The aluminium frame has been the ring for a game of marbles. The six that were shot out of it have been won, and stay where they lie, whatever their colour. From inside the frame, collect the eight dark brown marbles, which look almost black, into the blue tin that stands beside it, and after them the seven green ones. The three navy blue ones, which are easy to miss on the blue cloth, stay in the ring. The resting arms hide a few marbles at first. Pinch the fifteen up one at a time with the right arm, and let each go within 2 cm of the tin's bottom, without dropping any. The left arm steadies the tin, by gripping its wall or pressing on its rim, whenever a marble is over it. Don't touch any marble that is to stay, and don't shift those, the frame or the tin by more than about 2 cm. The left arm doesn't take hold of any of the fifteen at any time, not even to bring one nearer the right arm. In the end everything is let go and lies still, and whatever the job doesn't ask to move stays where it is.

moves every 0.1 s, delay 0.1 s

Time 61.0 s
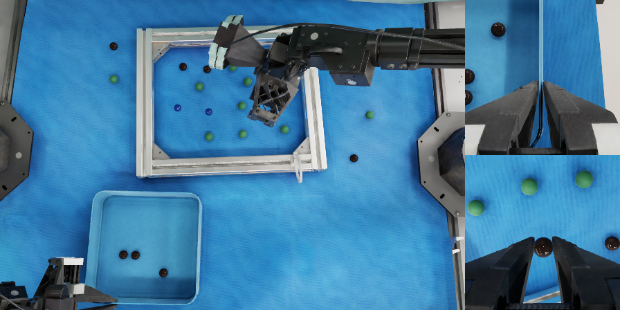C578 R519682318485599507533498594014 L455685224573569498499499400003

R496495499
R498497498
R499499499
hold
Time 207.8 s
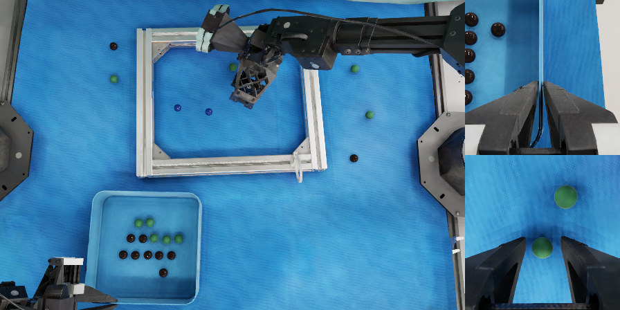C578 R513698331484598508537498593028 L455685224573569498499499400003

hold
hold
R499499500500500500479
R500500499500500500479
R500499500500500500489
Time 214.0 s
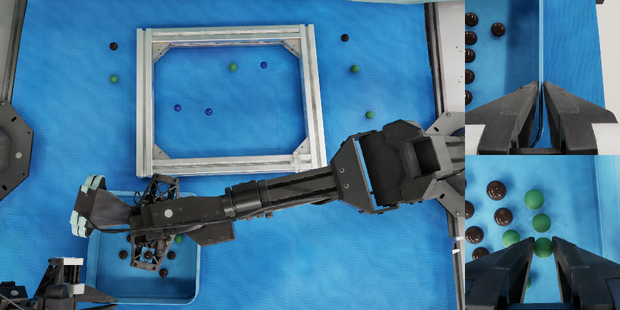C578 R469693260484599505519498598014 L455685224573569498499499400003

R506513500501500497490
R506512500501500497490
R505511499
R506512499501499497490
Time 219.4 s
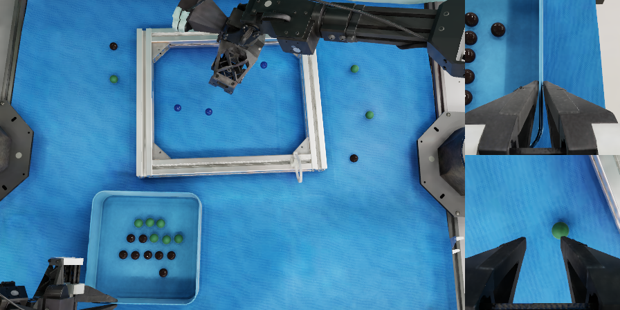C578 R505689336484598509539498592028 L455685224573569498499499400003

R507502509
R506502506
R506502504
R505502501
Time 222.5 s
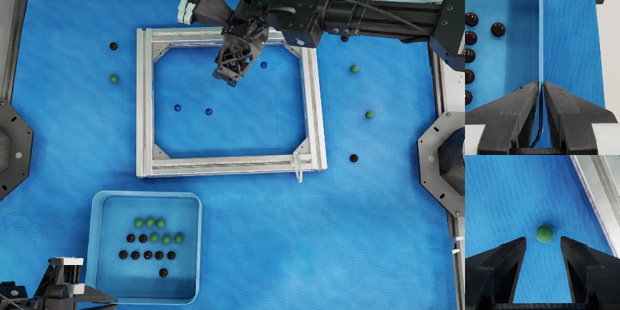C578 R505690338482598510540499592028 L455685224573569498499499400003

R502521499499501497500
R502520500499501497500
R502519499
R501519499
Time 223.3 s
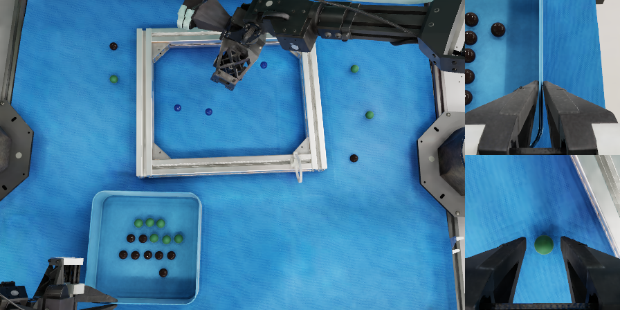C578 R505695338483598509541499591028 L455685224573569498499499400003

R502512499
R502511499
R501508499
R500504499
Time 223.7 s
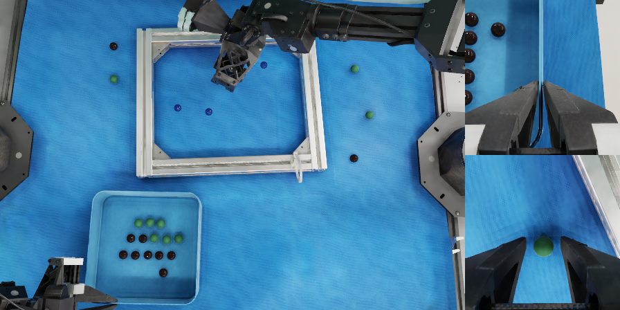C578 R505697338484598509541499591028 L455685224573569498499499400003

hold
hold
hold
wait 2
R499499500500500500479
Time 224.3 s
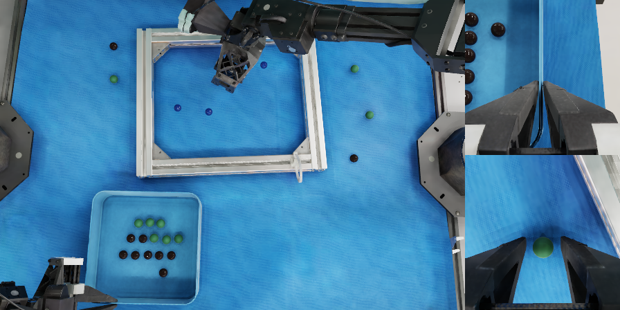C578 R506698338485598508541499591028 L455685224573569498499499400003

R499499501500500500479
R499499500500500500490
R500499500500500500494
R500500499500500500494
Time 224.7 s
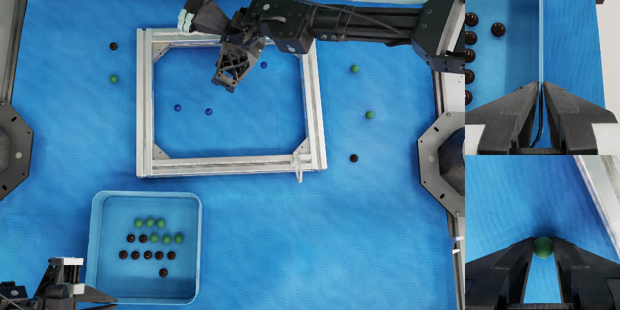C578 R506698338485599508541498591014 L455685224573569498499499400003

R500500500500500500494
R500491500
R500485500
R498472498
R495460497
R492452490501500503490
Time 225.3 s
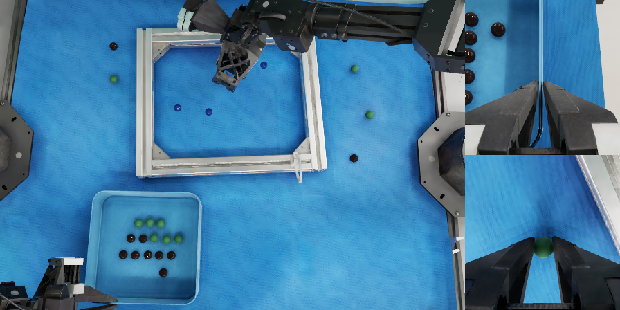C578 R506692338487599507542499591014 L455685224573569498499499400003

R490451483501499503490
R491464485502499503490
R494478491
R497487498
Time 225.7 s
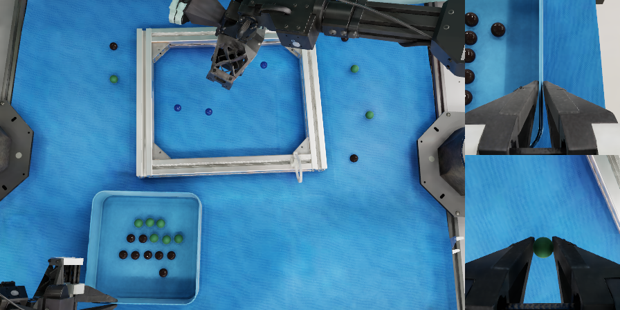C578 R504684334486599508541498591014 L455685224573569498499499400003

R498489500
R498489501
R498489502
R498491500
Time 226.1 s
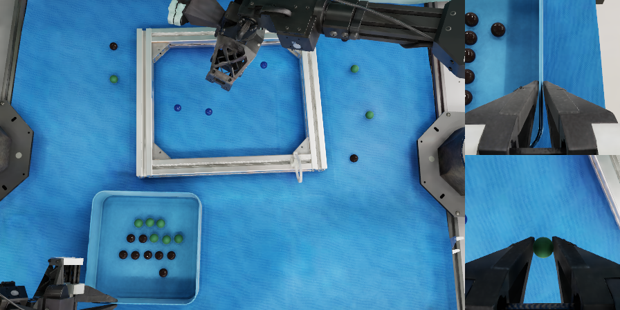C578 R504683334485599509541498591014 L455685224573569498499499400003

R499495500
R500497501
hold
hold
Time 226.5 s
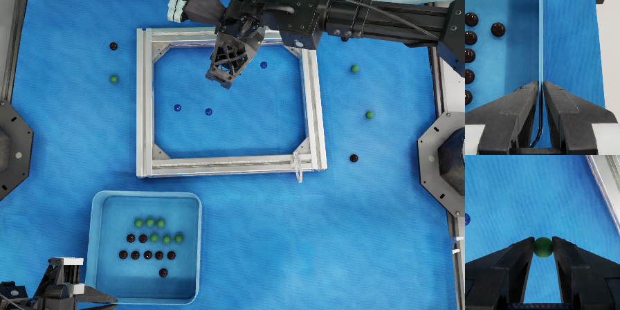C578 R503681334484598509541498591014 L455685224573569498499499400003

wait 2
R496499488
R492497477
R488496465499497499490
R486495458499495499490
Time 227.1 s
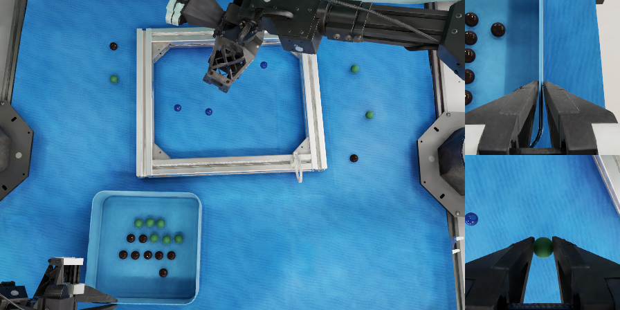C578 R501680329485598509542498591014 L455685224573569498499499400003

R486494459500496499490
R487495461500496499490
R486495461500495499490
R487497461500495499490
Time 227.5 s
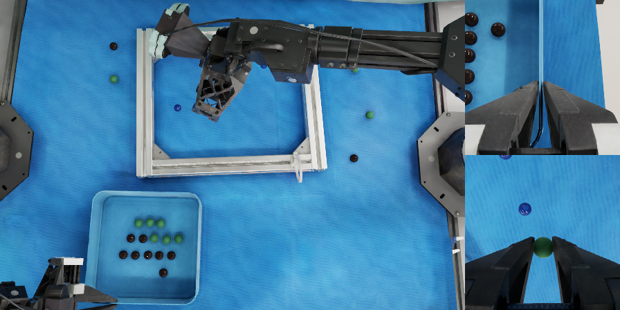C578 R496677315484598508537498593014 L455685224573569498499499400003

R487498461500495499490
R488501460499495498490
R488505460499494497490
R488507461499494496490
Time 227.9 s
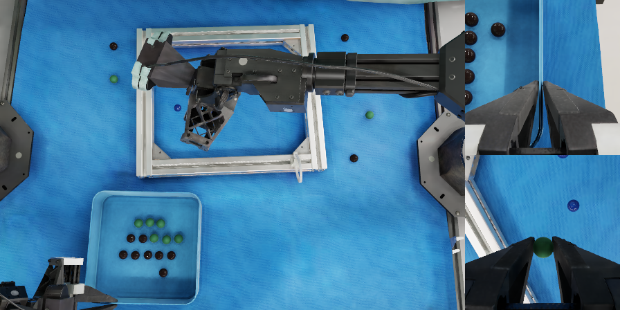C578 R491673301483598507530498595014 L455685224573569498499499400003

R488508460499494497490
R488508460500495497490
R488509459500495497490
R488509459500495496490
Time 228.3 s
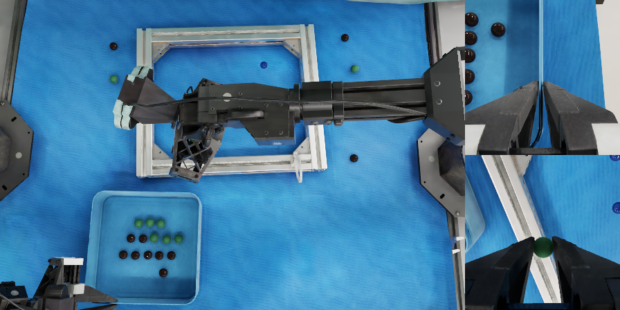C578 R486672289484599506525499597014 L455685224573569498499499400003

R488512460500495496490
R488512461500495497490
R488516461500496497490
R488518461500497497490
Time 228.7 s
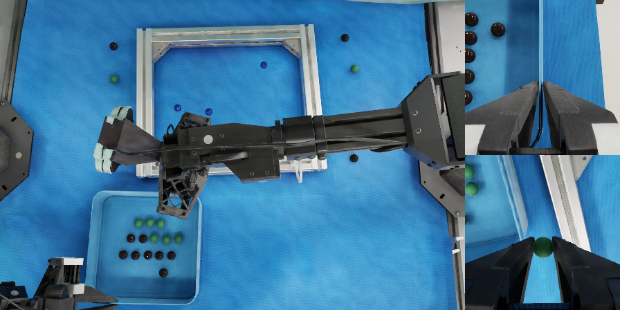C578 R481673276485599504520499598014 L455685224573569498499499400003

R489524462500497498490
R491528465
R493536472
R494537479
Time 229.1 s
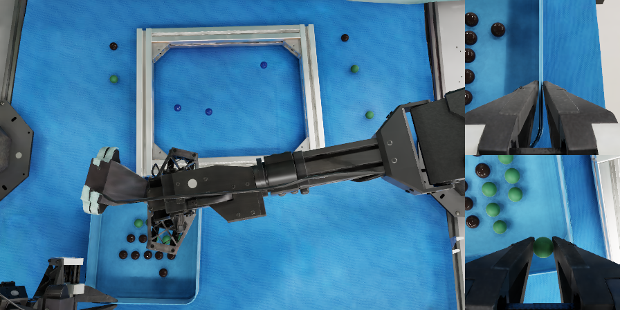C578 R477680263485599504518499598014 L455685224573569498499499400003

R496532487
R497528492
R499527495
R500527496
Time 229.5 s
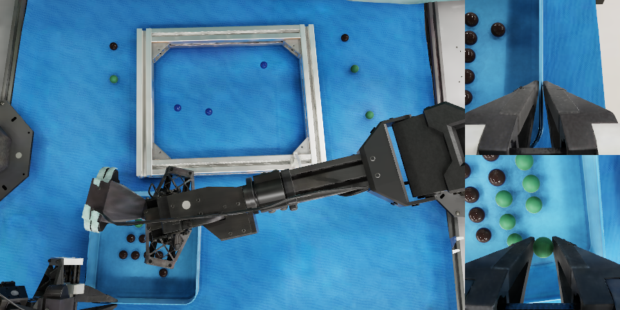C578 R475686261484599503518499598014 L455685224573569498499499400003

R502525496
R504524496501500497490
R505524497501500497490
R506524498501499496490
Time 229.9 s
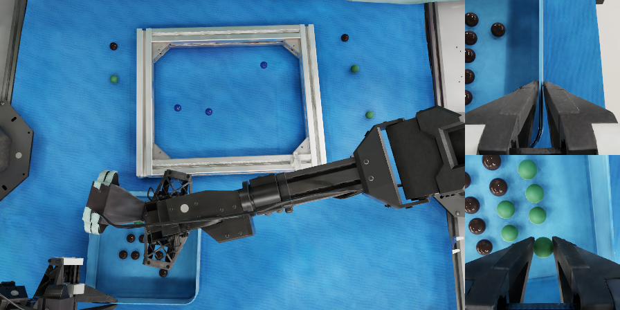C578 R475689260484599504519500598014 L455685224573569498499499400003

R506523498501499497490
R506524498501499497490
R505521498501499497490
R506519498501500496490
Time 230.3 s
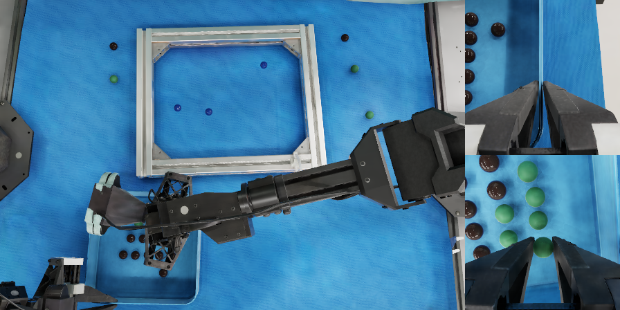C578 R474692260484599504518500598014 L455685224573569498499499400003

R507516498501500496490
R506513498501499497490
R505512498
R505513499
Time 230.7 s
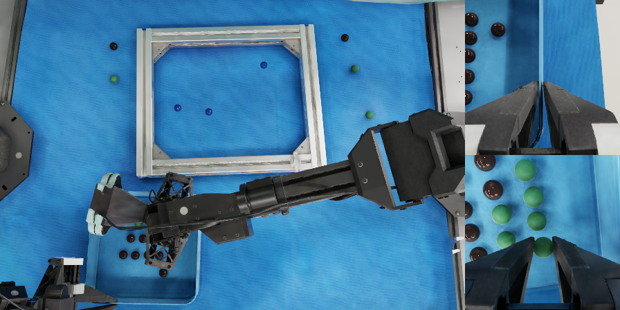C578 R475694260485599504519499598014 L455685224573569498499499400003

R505511498
R503507499
R502504500
R501503501
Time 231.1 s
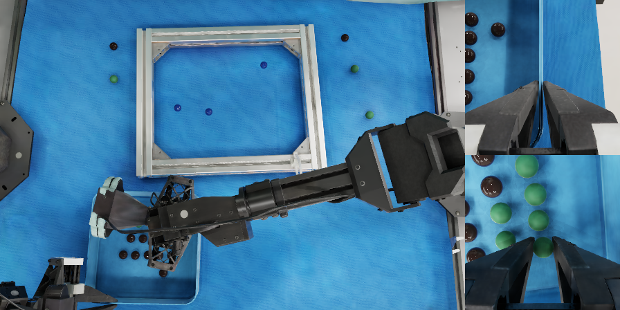C578 R476696260487599504518498598014 L455685224573569498499499400003

hold
hold
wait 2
R500500501500500500514
R500499501500500500509
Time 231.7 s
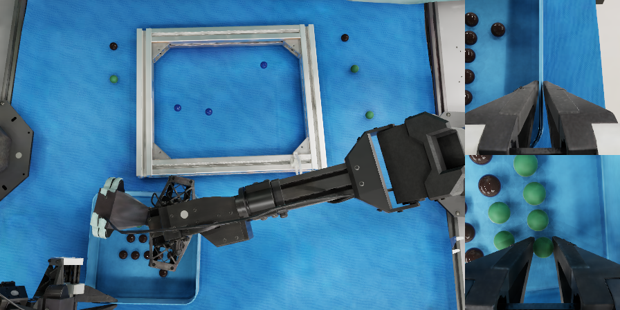C578 R476696260487599504518498598019 L455685224573569498499499400003

R500500501500501500506
hold
hold
hold
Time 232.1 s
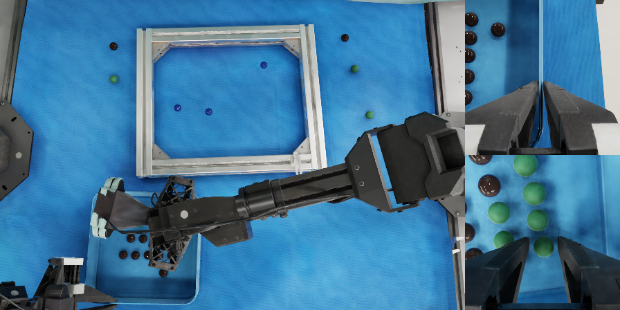C578 R476696260487599504518498598023 L455685224573569498499499400003

R501487500
R502476499
R506464498500498501500
R507452496499496503500
R514450493499492505500
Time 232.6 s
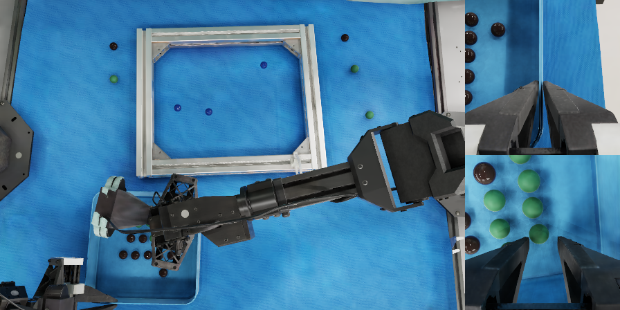C578 R479691260489599505517497599023 L455685224573569498499499400003

R522457491499489505500
R528463489499486505500 L500500500500500500514
R530467489499485505500 L500500500500500500510
R532472490499484505518 L500500500500500500520
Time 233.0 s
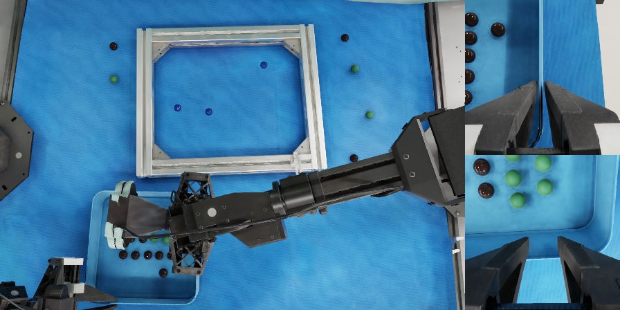C578 R489679258485599502498497600026 L455685224573569498499499400015

R533475490498483505518 L500500500500500500513
R535478490498483504511 L500500500500500500508
R535479490499484504500
R536483490499486504500 L493493500
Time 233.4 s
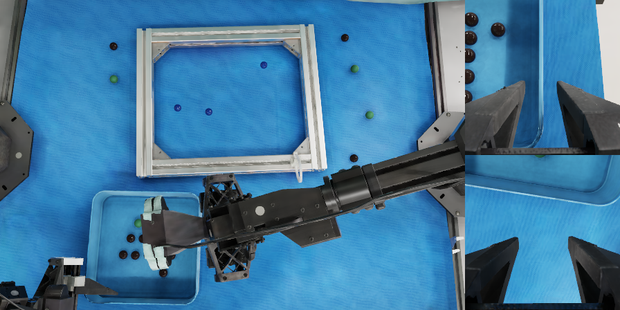C578 R501673255481598498478498598040 L455684225573569499499499400025

R537485489499487504500 L487486499
R537489489499489503500 L480479498
R534491490499492502500 L477477499
R524494492499495502500 L482482501
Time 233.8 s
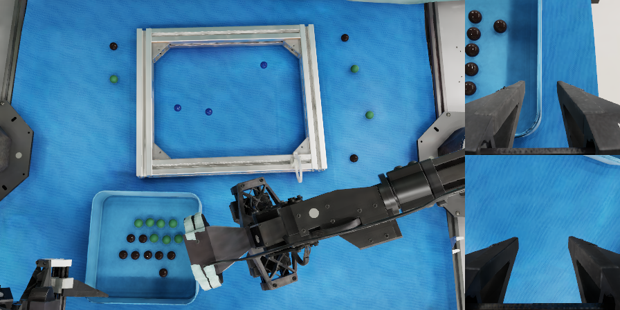C578 R513670252479598495466497594040 L449678224573568498499498400025

R517496494499497501500 L485485502
R513499496 L487487503
R511499496 L488488503
R509499497 L489490501
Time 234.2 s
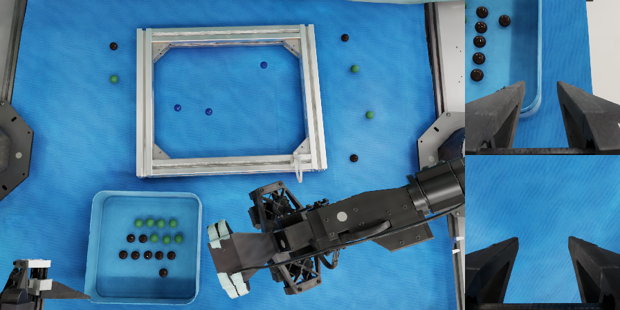C578 R517670251479598495465498593040 L445673224573568498500498400025

R507500497 L492493501
R504499497 L494493501
R502499498 L494493500
R501498499 L494492500
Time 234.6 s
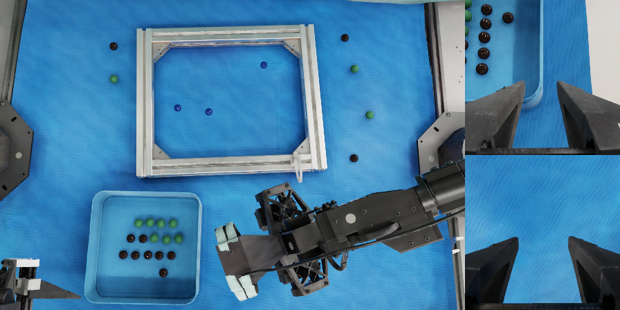C578 R518670251479598494464498593040 L443671225573568499500499400025

R501499499 L494492498
R500498499 L495492498
L497495498
L499496497
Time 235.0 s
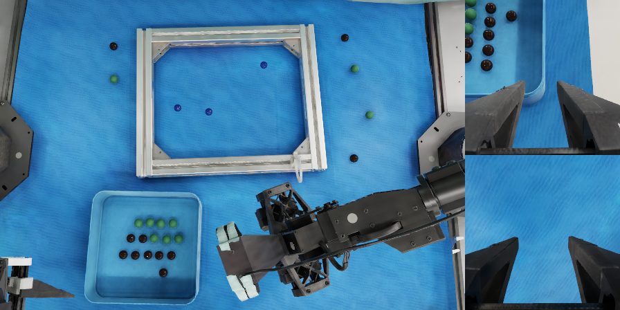C578 R518670251479598494464498593040 L441669225573569499500499400025

L499498497
L500498497
L500498497
L500497497
L500498497
L500498498
L499499498
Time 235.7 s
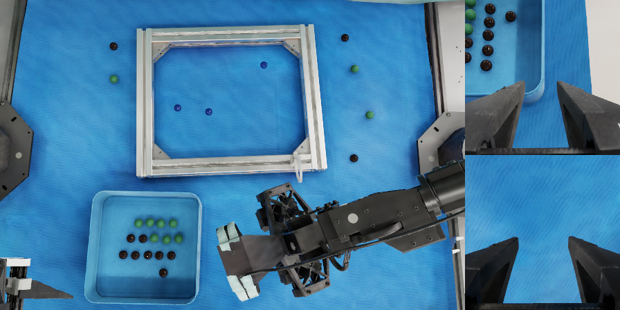C578 R518669250479597494464498593040 L441669225573568499500499400025

hold
hold
hold
hold
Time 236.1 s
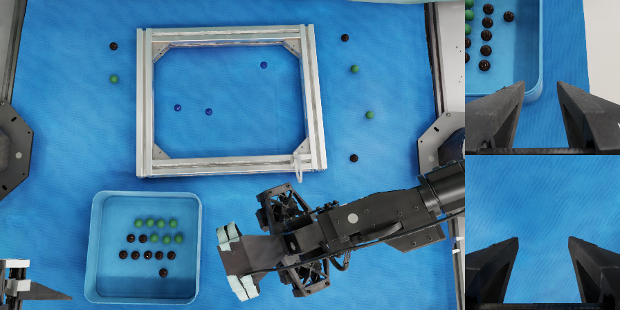C578 R518669250479597494464498593040 L441669225573568498499499400025

hold
hold
hold
hold
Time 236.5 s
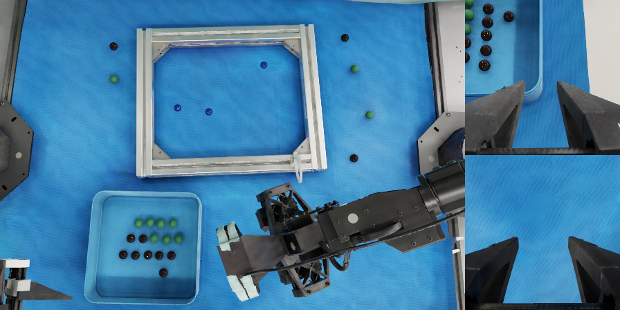C578 R518669250479597494464498593040 L441669225573568498499499400025

hold
hold
hold
hold
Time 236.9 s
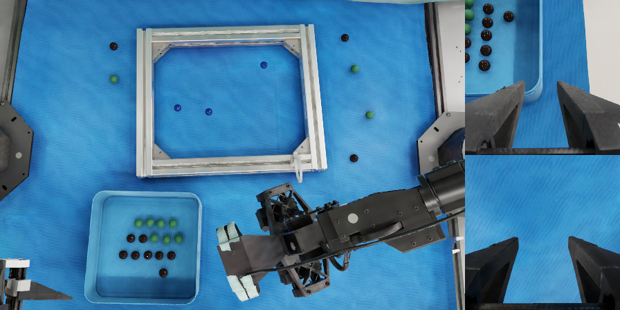C578 R518669250479597494464498593040 L441669225573568498499499400025

hold
hold
hold
hold
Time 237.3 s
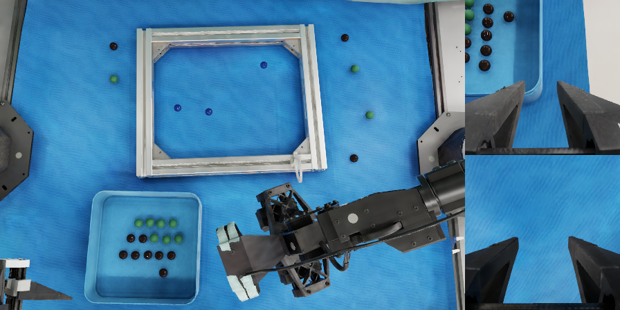C578 R518669250479597494464498593040 L441669225573568499499499400025

done
